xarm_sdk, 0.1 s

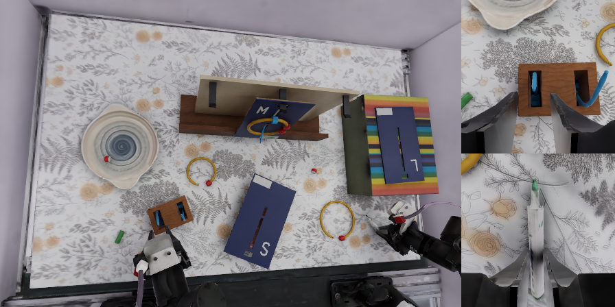R 174 -377 20, 32 28 -91, 66 -75 0, 11. L 212 263 127, 83 30 -47, 34 -94 0, 29. Camera 315 218 702, 12 -19 -97, -1 -98 19
right.set_servo_cartesian([174.4, -377.0, 20.3, 179.9, -24.9, 41.2])
right.set_gripper_position(105)
left.set_servo_cartesian([212.3, 263.4, 126.6, -179.9, -61.7, 19.6])
left.set_gripper_position(267)

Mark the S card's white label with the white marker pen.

right.set_servo_cartesian([172.7, -377.1, 20.5, 180.4, -24.7, 40.7])
right.set_gripper_position(0)
left.set_servo_cartesian([212.4, 262.1, 128.2, -180.9, -59.9, 21.0])
left.set_gripper_position(274)
